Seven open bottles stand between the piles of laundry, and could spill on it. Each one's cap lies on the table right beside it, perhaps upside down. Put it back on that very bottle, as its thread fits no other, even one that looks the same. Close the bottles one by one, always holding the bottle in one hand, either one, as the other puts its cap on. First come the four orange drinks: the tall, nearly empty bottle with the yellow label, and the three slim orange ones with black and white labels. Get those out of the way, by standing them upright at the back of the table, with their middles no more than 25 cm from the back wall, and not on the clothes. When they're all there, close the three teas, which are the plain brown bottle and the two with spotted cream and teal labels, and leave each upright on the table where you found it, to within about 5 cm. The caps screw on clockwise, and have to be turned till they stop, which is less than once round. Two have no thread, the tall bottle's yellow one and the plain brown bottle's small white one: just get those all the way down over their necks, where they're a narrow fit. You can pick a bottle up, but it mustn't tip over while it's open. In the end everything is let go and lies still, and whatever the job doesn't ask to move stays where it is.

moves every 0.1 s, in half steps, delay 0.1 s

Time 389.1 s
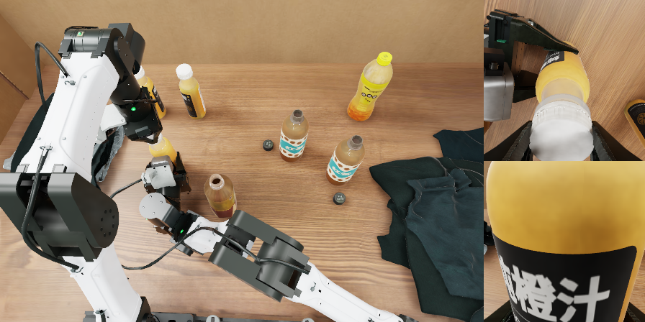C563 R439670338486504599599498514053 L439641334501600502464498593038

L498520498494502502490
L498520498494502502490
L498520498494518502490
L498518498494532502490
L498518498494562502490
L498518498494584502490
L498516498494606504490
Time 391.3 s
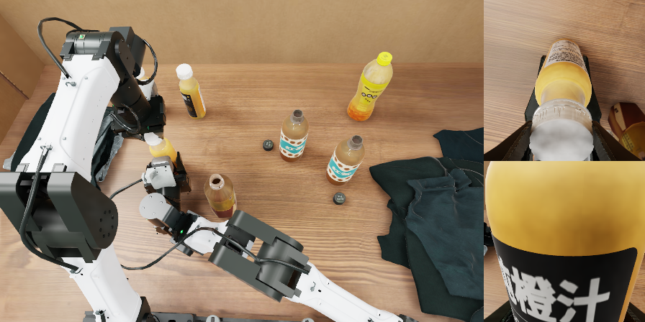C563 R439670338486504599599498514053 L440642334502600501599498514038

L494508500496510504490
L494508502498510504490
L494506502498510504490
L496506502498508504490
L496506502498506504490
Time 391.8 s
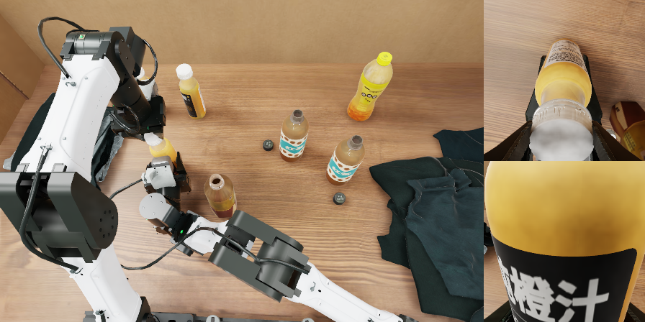C563 R439670338486504599599498514053 L440642334502600500599498511038

L496506502498504504490
L496506502
L496506502
L496506502
L496506502
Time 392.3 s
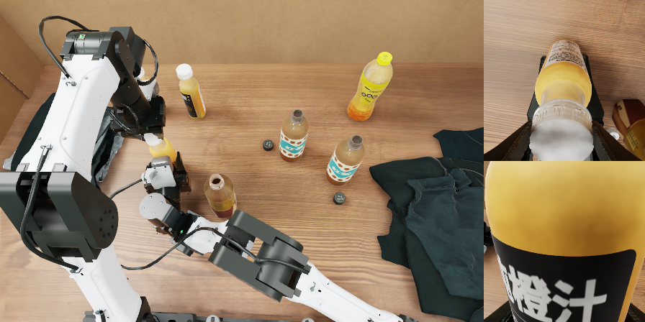C563 R439670338486504599599498514053 L440642334502600500600498509038

L496506502
L496506502
L498508500498526504490
L500508500498552504490
L498508500498596504490
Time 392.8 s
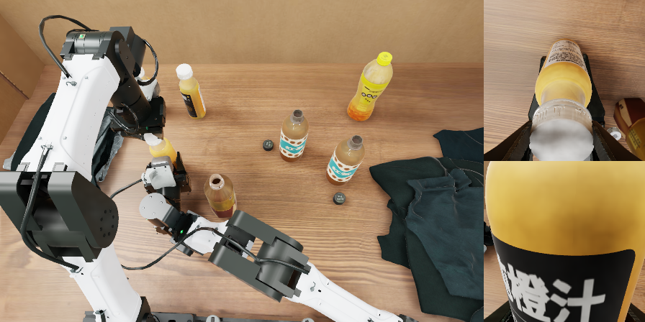C563 R439670338486504599599497514053 L440642334502600500600498500038

L494506502500626504490
L494506502500648502490
R502494502 L496504504500660502490
R506492502 L498504506500666502490
R508490502 L500504508500668500490
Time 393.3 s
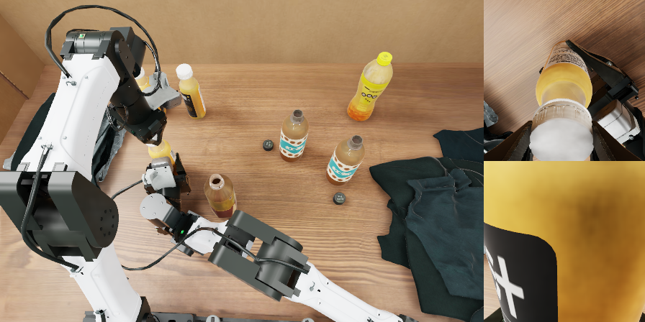C563 R438671337483505598599499517053 L439642333500600498565498424037

R508488502502506500500 L500504508502660500490
R510486501502506500500 L501502512502650500490
R510484501502506500500 L501502514504618500490
R510484501502506500500 L503502516504590498490
R508484502 L505502516506554498490
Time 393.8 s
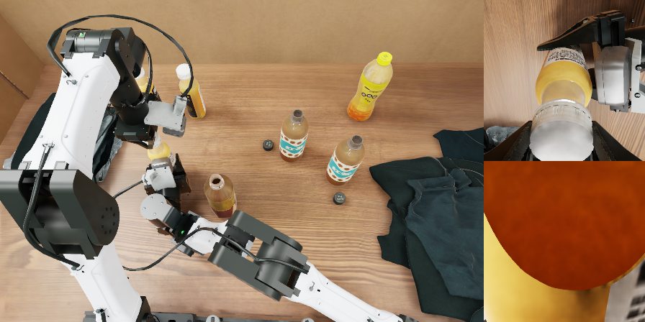C563 R438672337483506598598497517052 L439642332499600495485495401037

R506484502 L505502516506530498490
R506486502 L507504516506512498490
R504486502 L507502516506504498490
R504486502 L505504516506500498490
R504486502 L505504516506498498490
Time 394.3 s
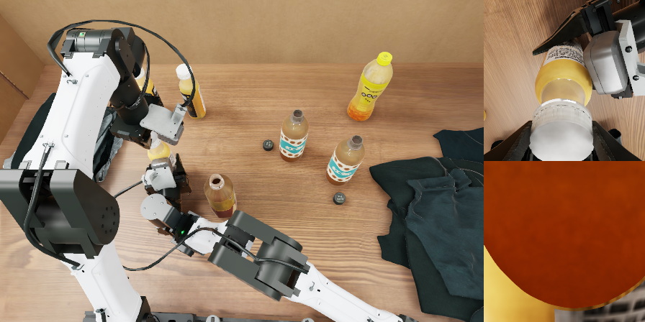C563 R439672337484506599599496517052 L439642332498600495471495404037

R504486500 L505504516506496498490
R504486500 L507504516506494498490
R504486502 L507502516506494498490
R504486502 L505504516506492498490
R502486502 L505502516506492498490
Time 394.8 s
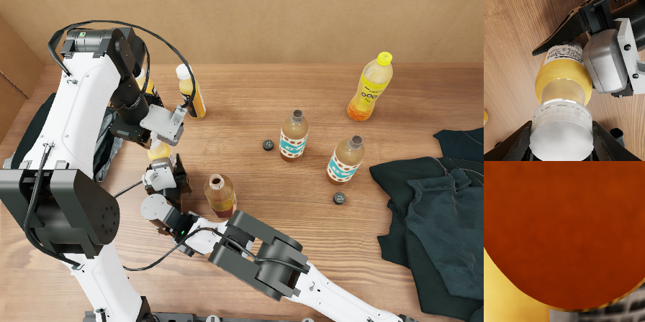C563 R439672337484506599599496516051 L439642332498600495469495405037

R502486502 L505502516506492498490
R500488502 L505502516506492498490
R500488502 L505502516506490498490
R500488502 L505502516506490498490
R498488500 L505504516506490498490
R498488500 L503502516506490498490
R498488502 L503502516506490498490
R498488502 L505500516506490498527
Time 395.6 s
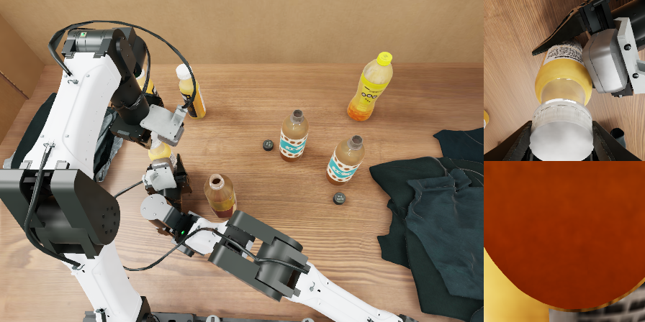C563 R439672337485506599599496515051 L439642332498600495468495405037

R498488500 L503498516506490498527
R496488500 L507492514508488494516
R490490501 L515474513511486489500
R488490501500494504500 L517446513521484487500
R488490501500494504500 L519422515529484486500
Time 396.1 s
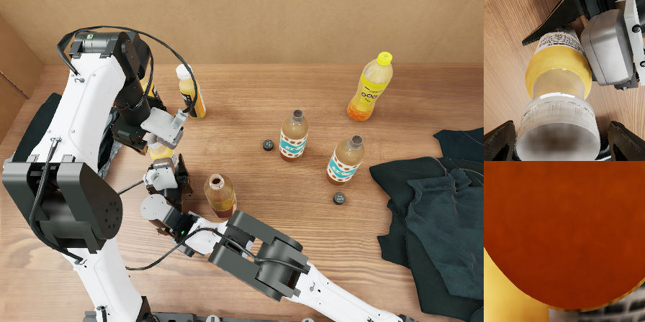C563 R440672337488506599599496513051 L437645332494600493466491406063

R488490501500494504500 L516404507538480490500
R488490499500494504500 L516388495544476492500
R490490501 L513380473548468497500
R492490500 L509388453548462501500
R494490500 L506396426554452507510
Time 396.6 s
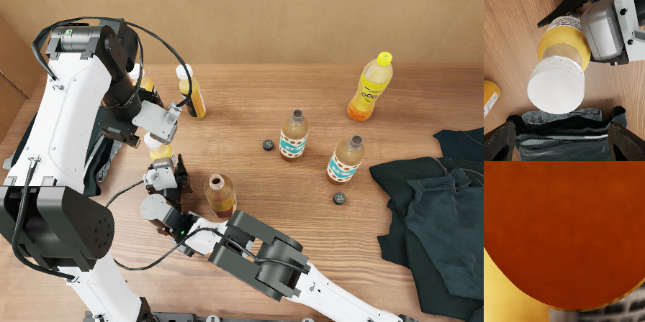C563 R440672337486506599599497514051 L435632330488599510471506405063

R496490500 L503396406563446511510
R498492500 L496390388573444510516
R498494500 L488388384583442508512
R500496500 L482394383590446501513
L478402385594450497509
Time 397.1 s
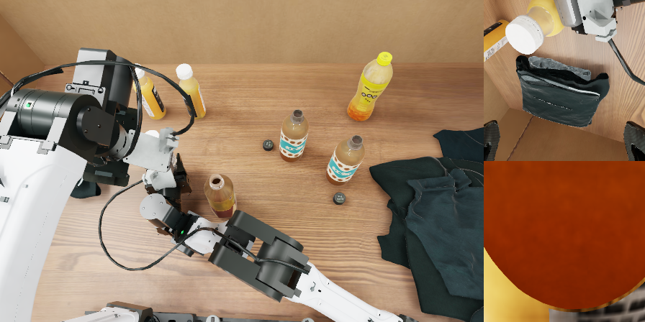C563 R439671337485506599599497515051 L434616309467583544485542410087

R500496502502502500490 L472410391592458489500
L469416402591464481500
R500466502 L474434423575472476500
R498434502 L479450443561478473500
R505400512502516500490 L488468469543482474500
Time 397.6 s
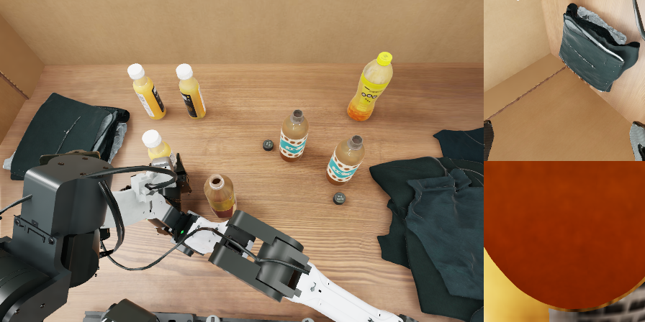C563 R439669337485507599599496515051 L428601290458553573492578439091

R511380521502532502490 L497484484529488474500
R526372539504548506490 L501490490523492473500
R541366550506558508490 L506492492519494473500
R561364561509552510490 L508492492518496471500
R580374576509546512490 L508492492518496471500
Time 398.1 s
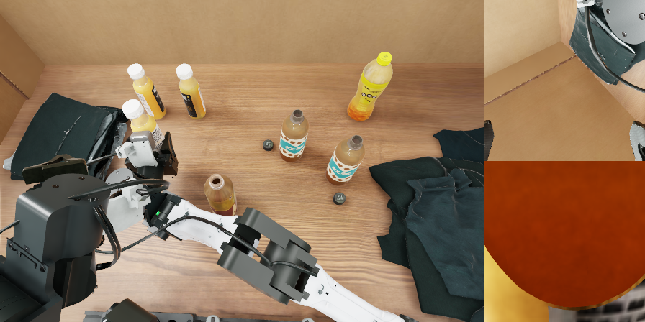C563 R439643343505506600600494495051 L427600289455548575494582443091

R603406595504534506490 L508494494515498475500
R612412604502522504490 L510500497509500479500
R614420608502504504490 L510504501505500486500
R606420608504486506490 L506504502503500490500
R600456607504470504490
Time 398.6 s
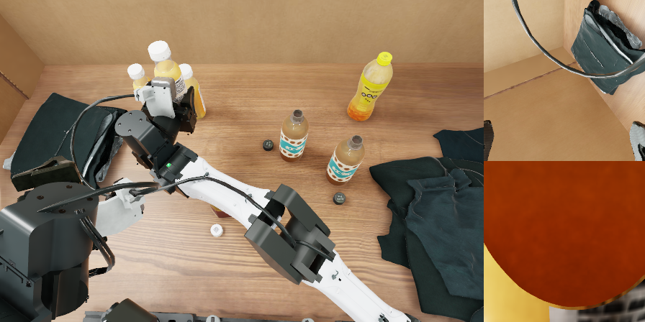C563 R461625364518505598598498482051 L428599289459548578503586449091

R592504609500460498490
R572574606495456490490
R551624599491454486490
R521660583491458486490
R498684572491462488490
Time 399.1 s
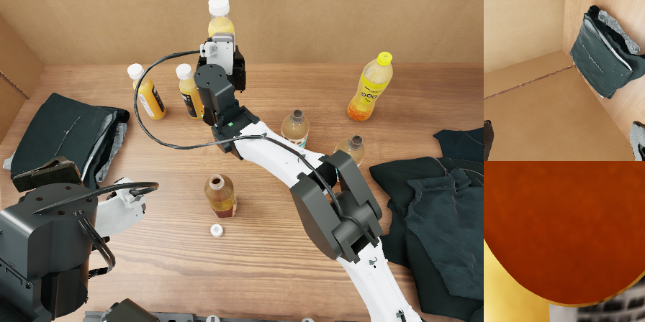C563 R482624384502501600600503498051 L428599289460548578504586449091

R479712561487470485490
R469720552483474483490
R474674535489482489490
R483614525498488496490
R493570520504494500490
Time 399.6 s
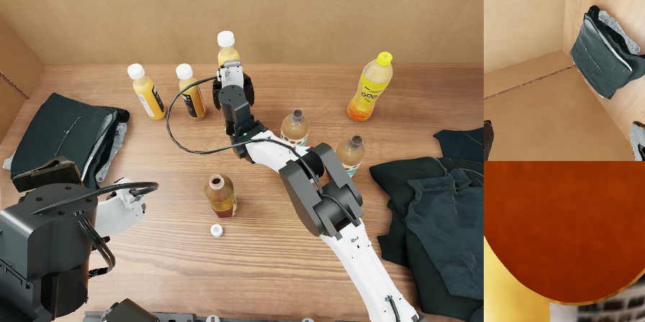C563 R480656393487509599599499513051 L428599289460548578504586449091

R499560518
R505572514
R509592510
R511600509496500494490
R511596509496500494490
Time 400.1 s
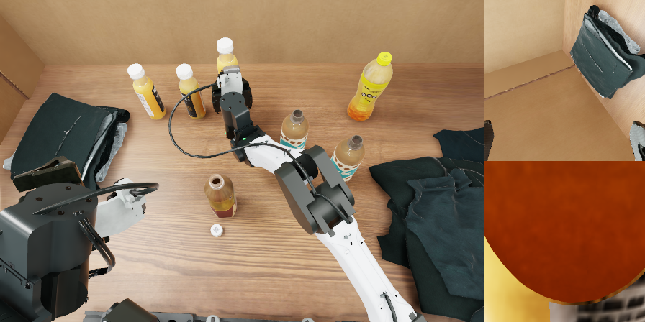C563 R478662394485505599599500515051 L428599289460548578504586449091

R509576510498500494490
R508556508
R508544508
R508540508
R508542508
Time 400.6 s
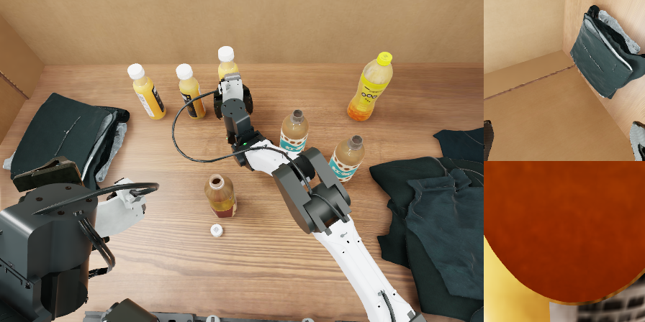C563 R479666394485506599599500515051 L428599289460548578504586449091

R508542508
R508544506
R508540504
R504524502
hold
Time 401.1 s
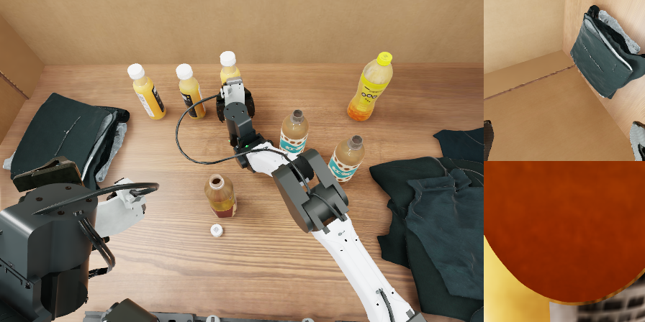C563 R480672395485507599599498515051 L428599289460548578504586449091

R498494500
hold
hold
hold
R500498500500500500535
R500498500500500500535
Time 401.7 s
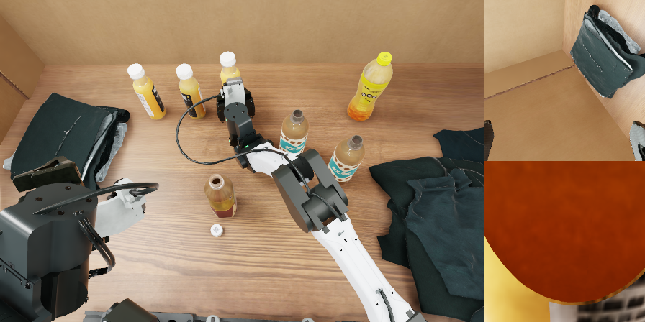C563 R480670395485505599599498515065 L428599289460548578504586449091

R500506498498500500520
R502520496494500498500
R505518478494500498500
R508518462494500496500
R509514445494500496500
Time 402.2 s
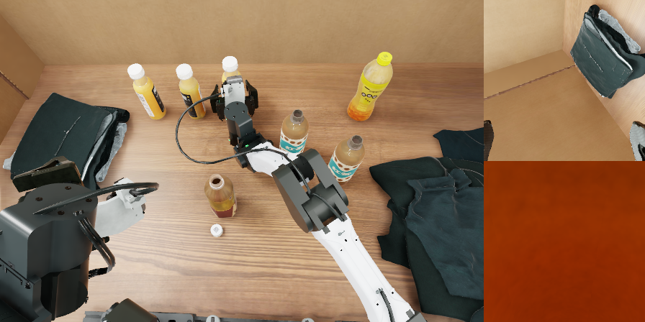C563 R481671393485505599599498515085 L428599289460548578504586449091

R505496440
R503482438
R496480432
R494486432492498496500
R494494434485494491500
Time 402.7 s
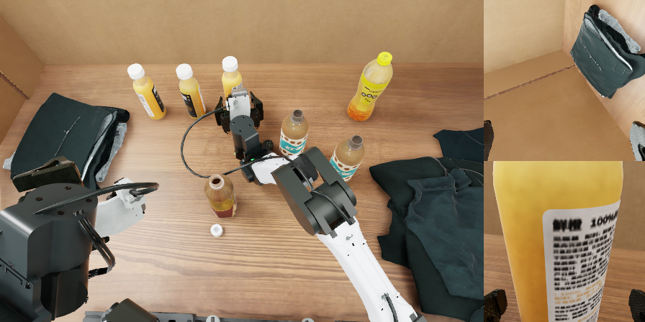C563 R483671384484506598599498516085 L428599289460548578504586449091

R493490442475486483500
R487488447467478476500
R469478442458466470500
R456472436452458467500
R442470431452452465500
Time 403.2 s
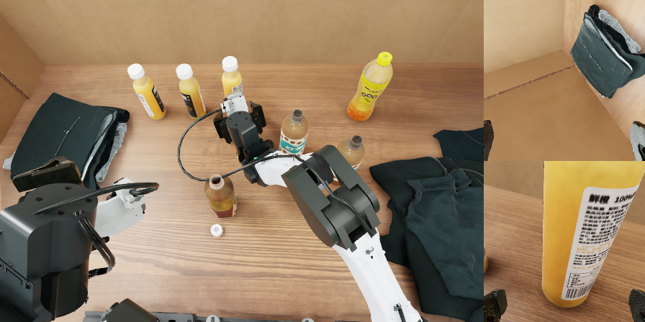C563 R482671372477540589594485531085 L428599289460548578504586449091

R430466430458450464500
R408458431468448460496
R394452426474444455500
R383454416483442449493
R381472410491442442495
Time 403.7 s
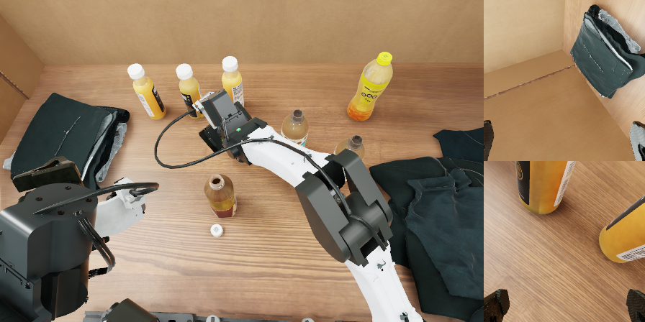C563 R469664358472573562572473564079 L428599289460548578504586449091

R390520396498442434492
R404558387506444428494
R429576382516446427492
R448570383524446431494
R476564387523446437494
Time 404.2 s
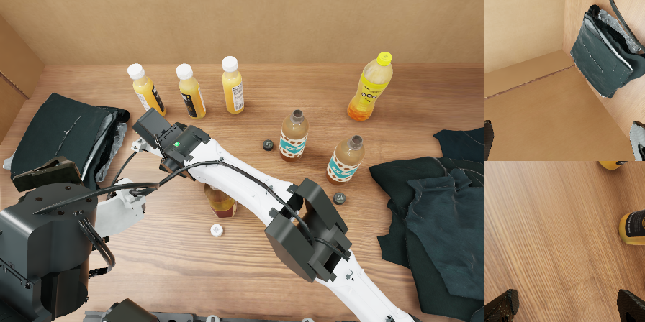C563 R448664336477581554532454583068 L428599289460548578504586449091

R500564392517446443500
R518538397511444451500
R523502401510442459500
R533480402506434462500
R541480398502426460500
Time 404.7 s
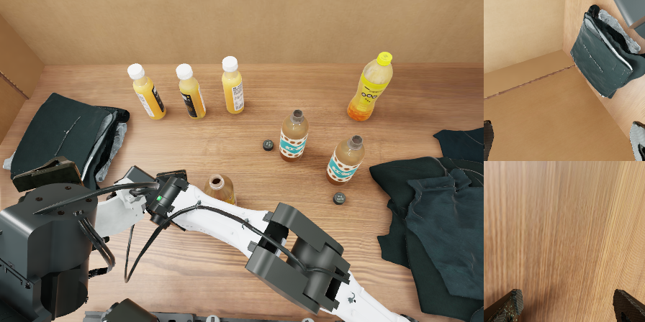C563 R447675313483584551480446582064 L428599289460548578504586449091

R552490395495418452500
R562498396491412444500
R577508410487408437500
R584514421482406435500
R583524437481410437500
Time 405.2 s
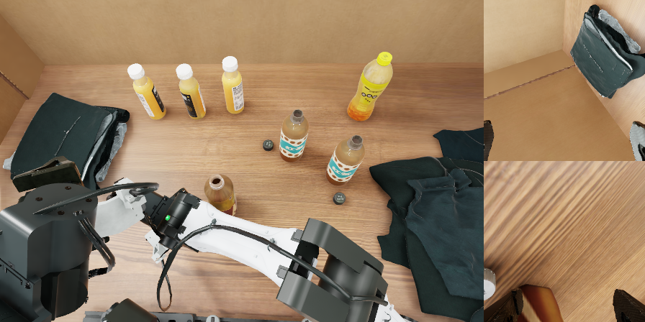C563 R460672296491592537427468560064 L428599289460548578504586449091

R581532450477416439500
R566532462479432451500
R555530475482446463500
R537526484487466475500
R529524486489480483500
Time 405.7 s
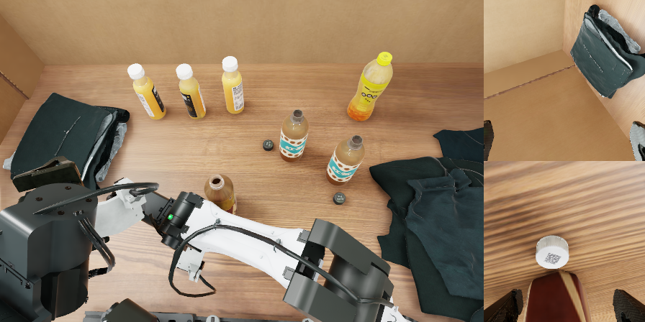C563 R469674291503596526404496527064 L428599289460548578504586449091

R521524487491490486500
R519524489493494488500
R519522489493496490500
R520522491493498490500
R520522491495500490500
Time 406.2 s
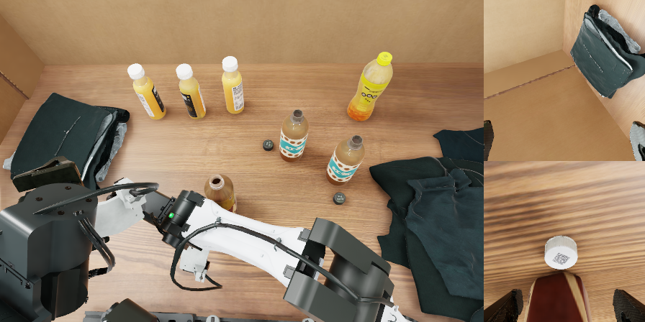C563 R470674290504597525403498523064 L428599289460548578504586449091

R516522493496500492500
R514520493498500494500
R512516495
R506506498
hold
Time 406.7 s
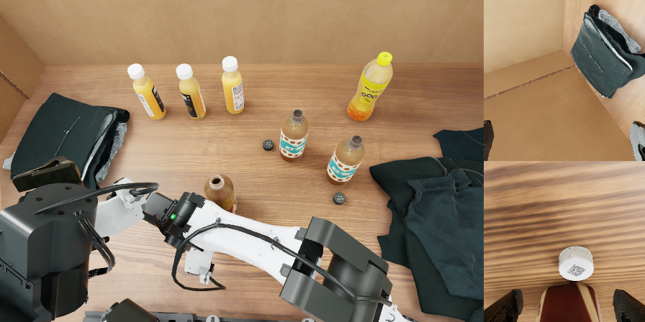C563 R472676289508597523403502523064 L428599289460548578504586449091

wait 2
R494512504
R488524509
R489536513
R489538517
R491530517
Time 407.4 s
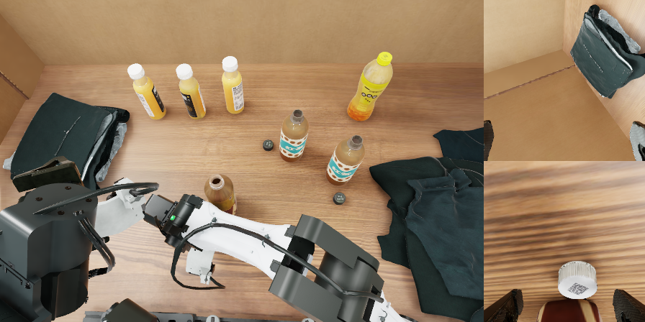C563 R472682290509597522403503523064 L428599289460548578504586449091

R497528512
R498518506500500500495
R498508504500500500495
R494500504500500502493
R494500504502500502495
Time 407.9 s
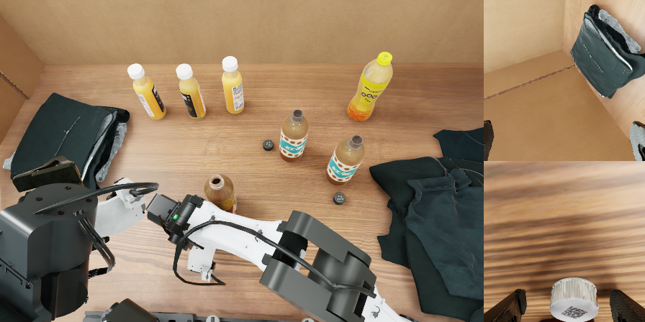C563 R472686291509597522403504523057 L428599289460548578504586449091

R494500504502500502488
R494498504500500502490
R496500502500500502487
R496498502500500502491
R496498502500500502490
